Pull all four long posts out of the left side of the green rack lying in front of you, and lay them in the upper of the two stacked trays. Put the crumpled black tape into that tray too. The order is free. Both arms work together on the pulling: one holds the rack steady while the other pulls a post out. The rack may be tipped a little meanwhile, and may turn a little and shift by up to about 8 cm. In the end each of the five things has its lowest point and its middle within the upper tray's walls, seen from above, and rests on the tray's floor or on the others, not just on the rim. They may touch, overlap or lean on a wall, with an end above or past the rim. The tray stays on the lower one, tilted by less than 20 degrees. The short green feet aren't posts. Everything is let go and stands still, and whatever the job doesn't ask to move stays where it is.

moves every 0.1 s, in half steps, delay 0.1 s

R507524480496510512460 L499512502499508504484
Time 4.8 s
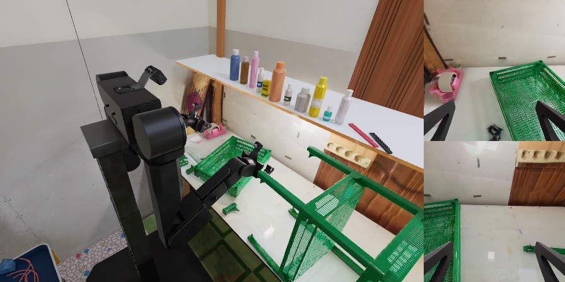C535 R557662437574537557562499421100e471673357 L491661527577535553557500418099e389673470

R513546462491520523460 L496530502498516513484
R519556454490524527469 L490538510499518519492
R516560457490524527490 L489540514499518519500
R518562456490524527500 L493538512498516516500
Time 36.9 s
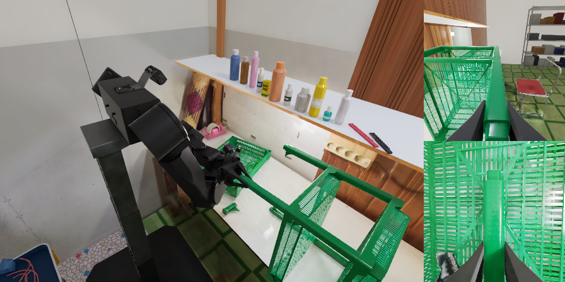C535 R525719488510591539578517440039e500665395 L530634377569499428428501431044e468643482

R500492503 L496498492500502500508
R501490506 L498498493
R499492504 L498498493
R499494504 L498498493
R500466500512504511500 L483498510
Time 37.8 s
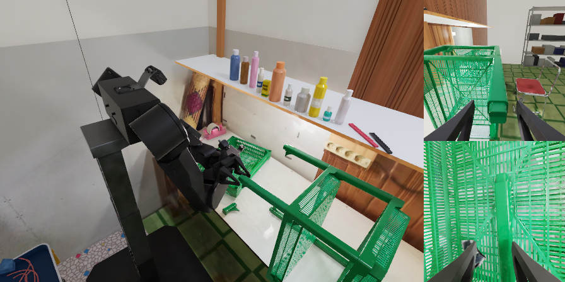C535 R523707488496585553569541440043e498667389 L525633384569499428428500431051e464644488

R528438466525518521500 L463498540
R545462446517522515500 L477500548
R554478440513524509500 L491500553
R552490439510522507500 L510498554
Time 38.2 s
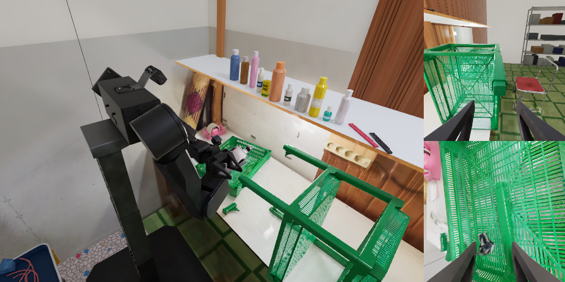C535 R529698481493576565555557439043e495669381 L520634391568500427427500432051e459644496

R552496439508520503500 L525494553
R553498438505520504500 L539492551
R553498438505522504500 L545498550
R552496439506522502500 L548504553
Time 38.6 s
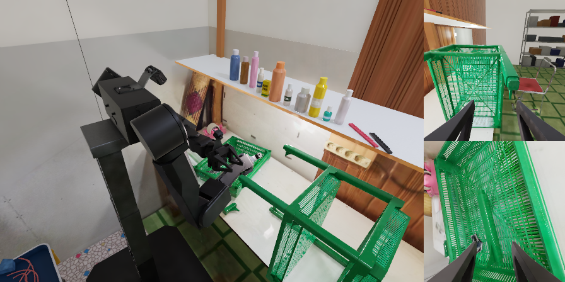C535 R538698470500573568544561434043e493670374 L523633399567498426426499433051e457641503

R551498438506520505500 L550504554
R552500436505522504500 L550502554503498500500
R557500436503524502500 L551502552
R551500438502524504500 L553502556
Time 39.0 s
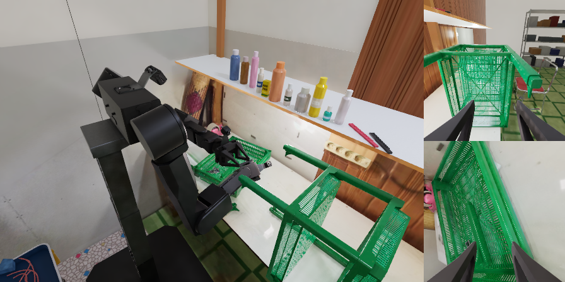C535 R547698458508570570533565431043e491670368 L531633406566498425425500434051e458637507

R552504439498528503500 L550500554
R548508441492532504500 L550500554
R545510446488534503500 L550500554
R542512454484534501500 L548500556
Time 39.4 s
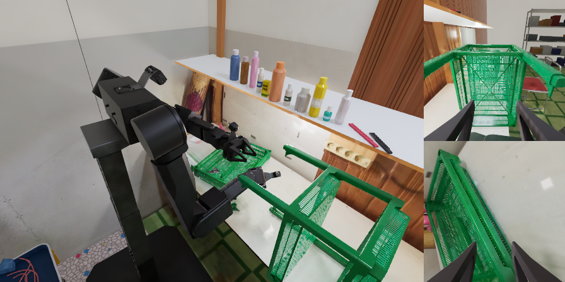C535 R557701447521575563514561422043e490671366 L538633413566498425425500434051e459633510

R534512461483532503500 L550500557
R531510468485532504500 L550498557
R531510475485532504500 L550498557
R537508477485532504500 L550498557
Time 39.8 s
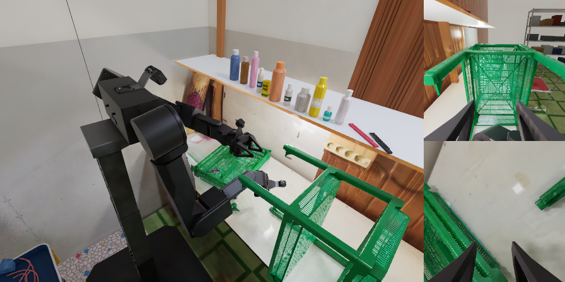C535 R563705436532584545492549413043e490671368 L545634420566498425425500434051e460629512

R536512474485532504500 L551500560
R534518471484534505500 L551498560503496500500
R531520471484532505500 L550496557
R532518474484532505500 L551494555
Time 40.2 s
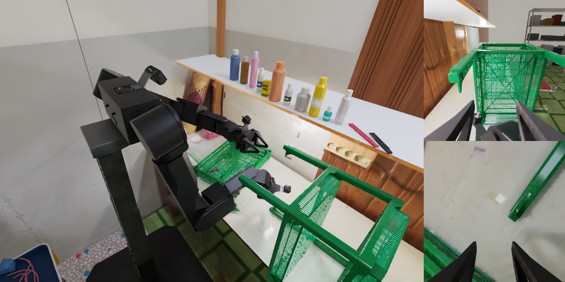C535 R569708428538589525470538412043e493670373 L552635428566499425425500434051e462624513

R533516472484534505500 L551492552
R530520473484532505500 L554492538
R530520473482532507500 L559488518
R530522470482534507500 L555484483
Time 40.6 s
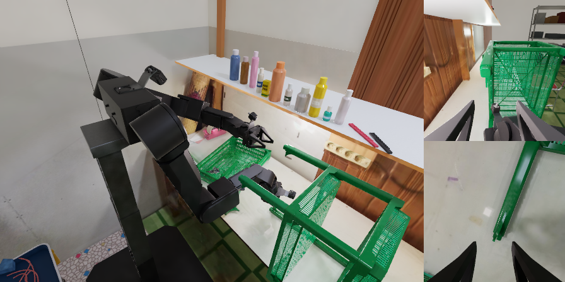C535 R575711420540592503448525418043e498668380 L561636436567500426426500433051e465621512

R531522471482534507500 L549484464
R527528473484532508500 L544486458
R527532473484530508500 L542488459
R520546480491520508500 L541488465
